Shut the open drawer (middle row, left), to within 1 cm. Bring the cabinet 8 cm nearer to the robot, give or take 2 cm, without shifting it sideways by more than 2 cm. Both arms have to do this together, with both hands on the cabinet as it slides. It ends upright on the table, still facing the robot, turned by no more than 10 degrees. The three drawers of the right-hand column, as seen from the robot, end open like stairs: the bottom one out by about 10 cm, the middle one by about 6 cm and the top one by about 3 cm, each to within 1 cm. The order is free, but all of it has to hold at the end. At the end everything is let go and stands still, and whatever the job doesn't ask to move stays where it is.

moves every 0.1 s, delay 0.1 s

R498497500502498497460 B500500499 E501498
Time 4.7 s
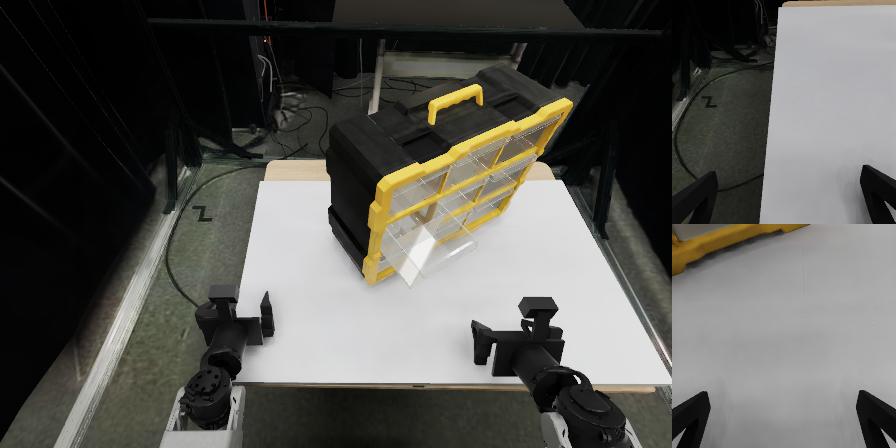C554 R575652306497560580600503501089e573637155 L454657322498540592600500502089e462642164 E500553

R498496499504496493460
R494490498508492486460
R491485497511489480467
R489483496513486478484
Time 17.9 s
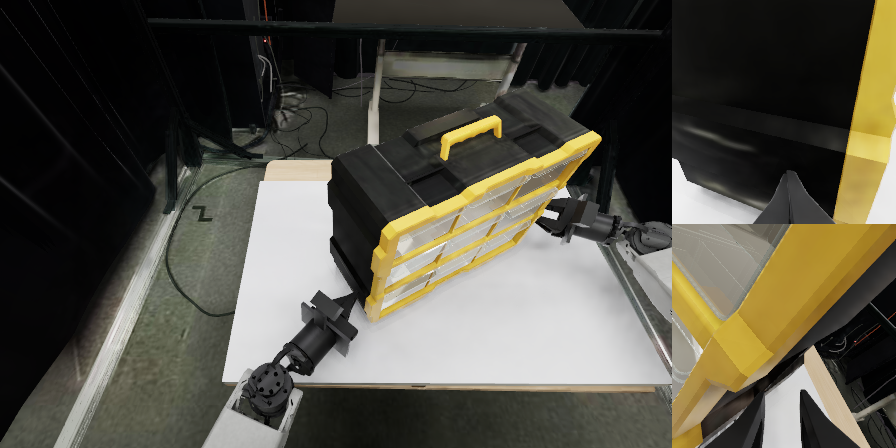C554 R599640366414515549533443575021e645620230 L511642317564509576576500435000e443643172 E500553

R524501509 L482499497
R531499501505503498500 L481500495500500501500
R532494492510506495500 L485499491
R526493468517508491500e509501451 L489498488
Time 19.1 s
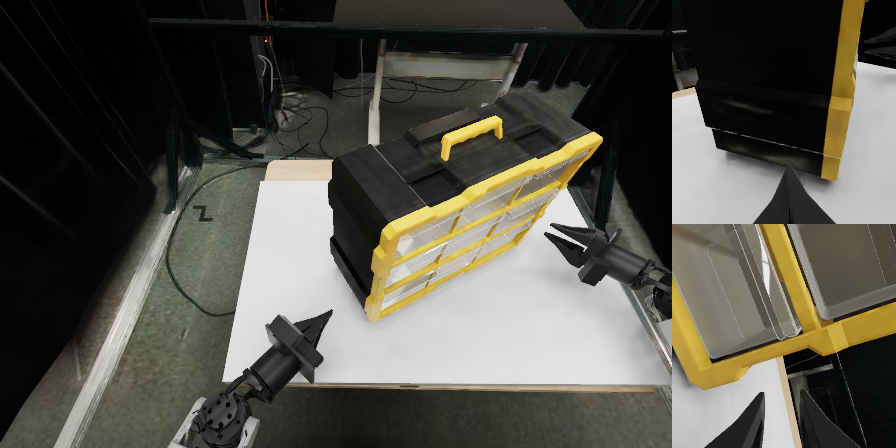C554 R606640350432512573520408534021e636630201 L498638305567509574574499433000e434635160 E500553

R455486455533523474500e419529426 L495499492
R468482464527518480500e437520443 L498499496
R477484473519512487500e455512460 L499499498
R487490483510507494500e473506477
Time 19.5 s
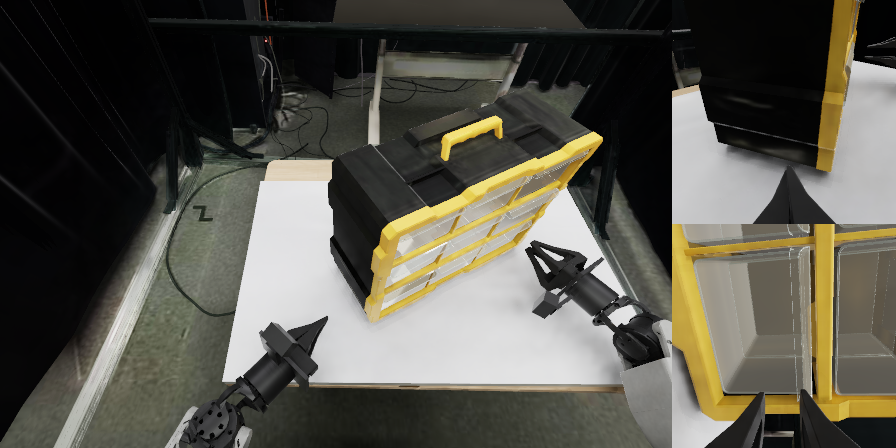C554 R595639340449504586502400506021e619638185 L497638303567509574574499433000e432633157 E500553

R496497494502502500500
R503498502
R504496503
R501498501
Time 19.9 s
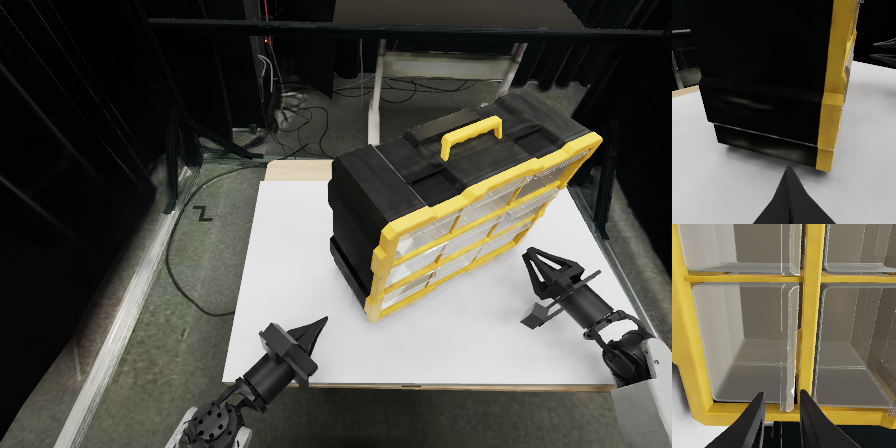C554 R592637336452500587500400500021e613639179 L497638302567509574574499433000e432633157 E500553

hold
hold
R498499504
R496499508
R492498515500501500500
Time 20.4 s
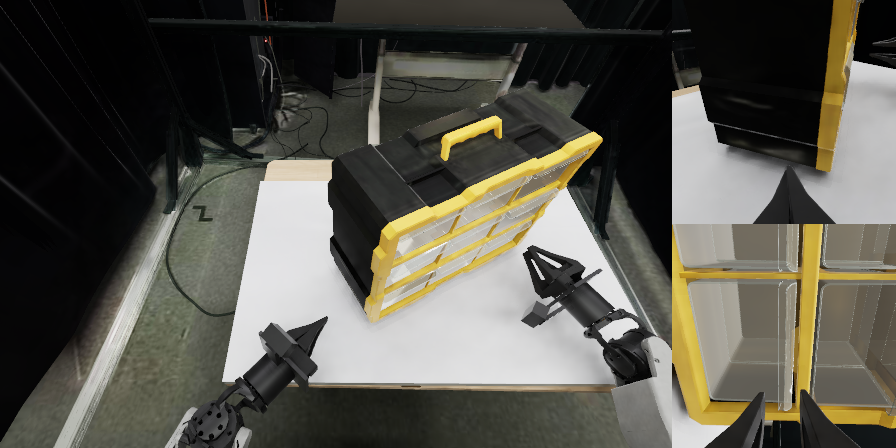C554 R592636337452500588500400500021e613639181 L497638302567509574574499433000e432633157 E500553

R488499519
R489498519
R492498517501501500500
R495499511
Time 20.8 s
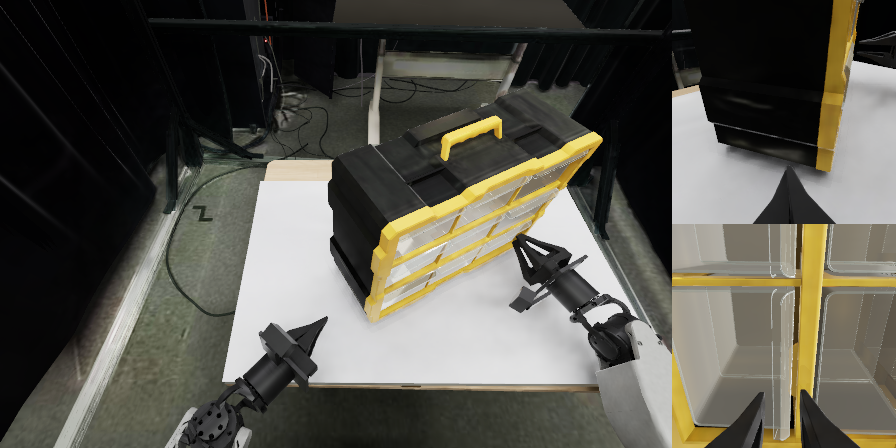C554 R588636344452500588500400500021e612641186 L497638302567509574574499433000e432633157 E500553

R496500507
R498500503
R499502501
hold
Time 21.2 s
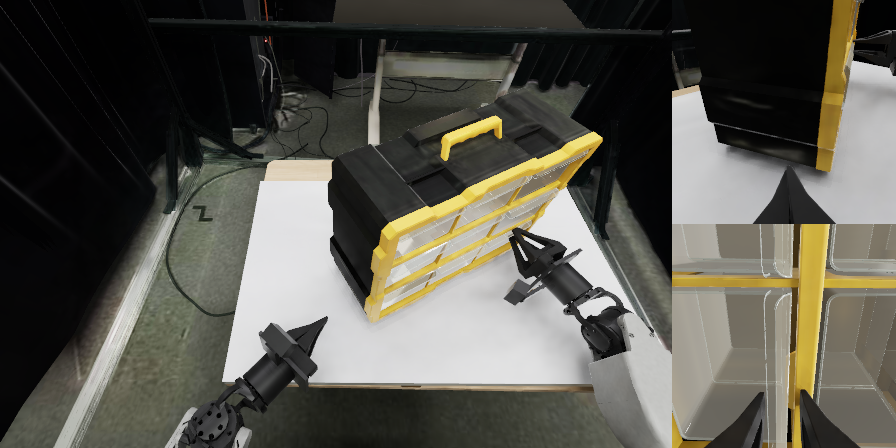C554 R587635346453500588500400500021e611642189 L497638302567509574574499433000e432633157 E500553

hold
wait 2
R499501500500500500479
R500500500500500500479
R500499500500500500491
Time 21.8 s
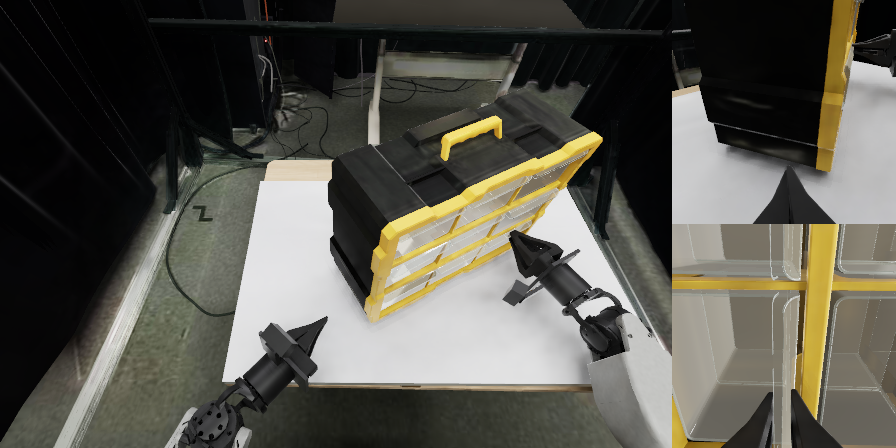C554 R587636346453500588500400500010e611642189 L497638302567509574574499433000e432633157 E500553

R500499500500500500491
R500499500500500500491
R503500496
R505500491
R509501481
R514502472
R516502467
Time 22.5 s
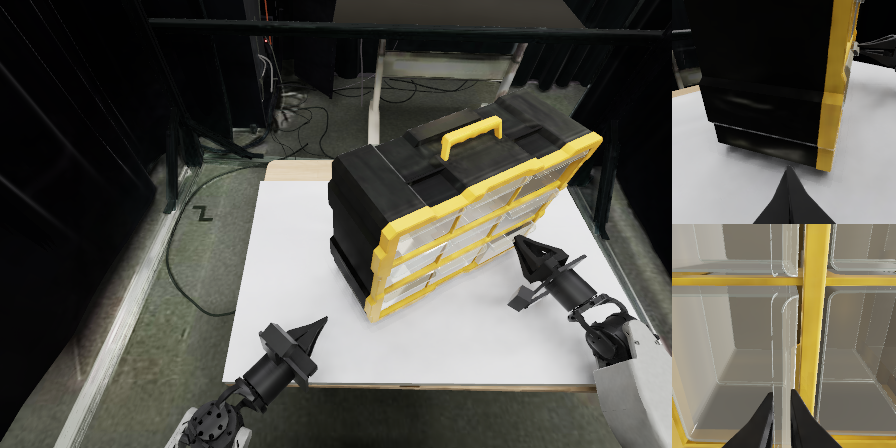C554 R589636342453500588501400500010e612641185 L497638302567509574574499433000e432633157 E500553

R517502465
R516502466
R516502467
R511502476
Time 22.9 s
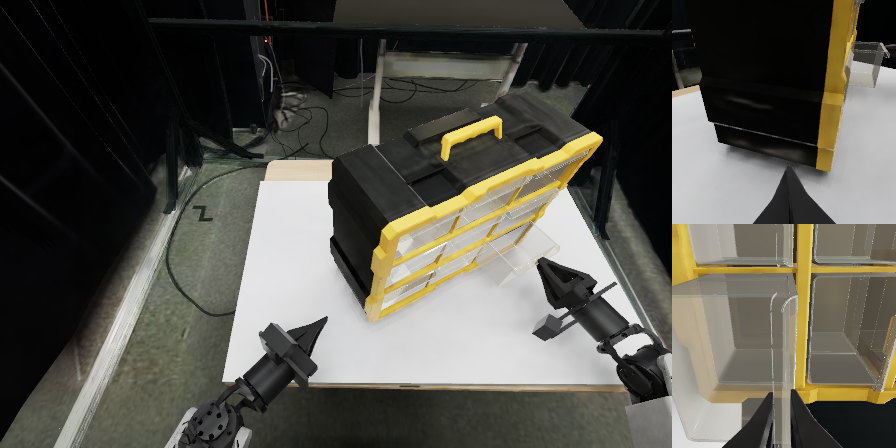C554 R596636330453500588501400500010e613636173 L497638302567509574574499433000e432633157 E500553

R507502483e507488484
R502503492e507492492
R501502497
hold
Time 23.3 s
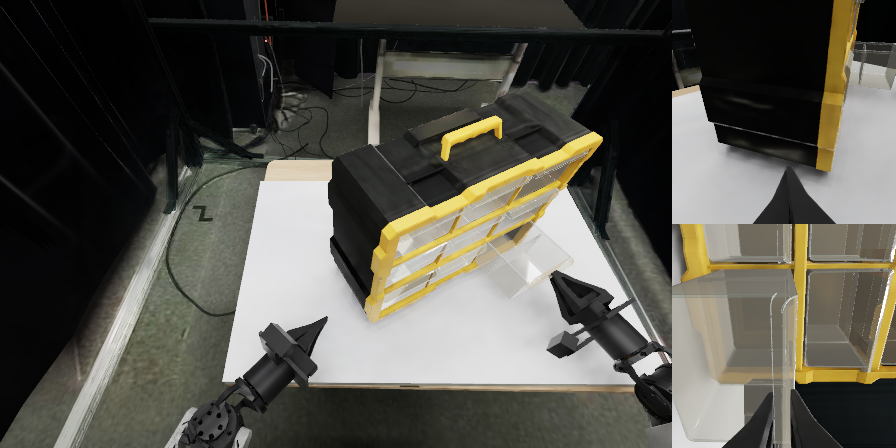C554 R599636324454499589501400500010e615633167 L497638302567509574574499433000e432633157 E500553

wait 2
R500501499500500499514
R500501499500500499514
R501501497500500500512
R502500495
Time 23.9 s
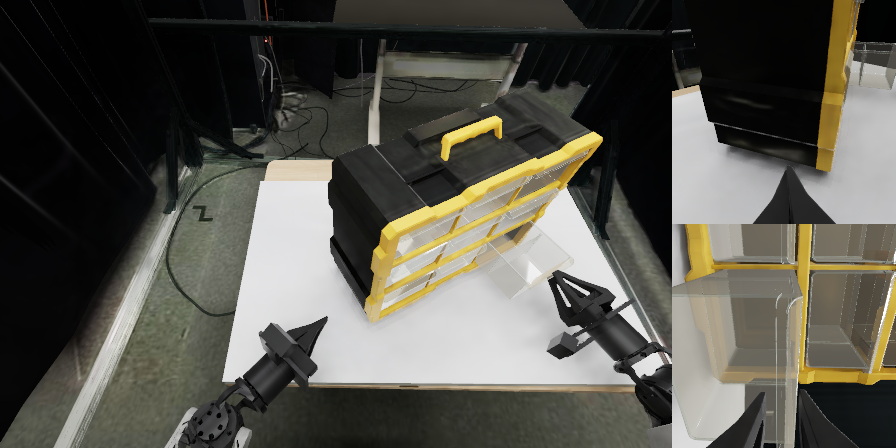C554 R599637324453500588500400500021e615632166 L497638302567509574574499433000e432633157 E500553

R505494490
R507488487
R502473494
R496461502
